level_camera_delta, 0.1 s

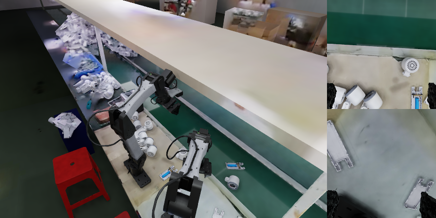R 153 772 491, 6 100 2, 98 -5 -19, 82. L 42 622 799, 36 90 26, 61 -2 -79, 94. Camera 931, 0 61 79, 100 0 0

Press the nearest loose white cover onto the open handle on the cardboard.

R476527507490490501499
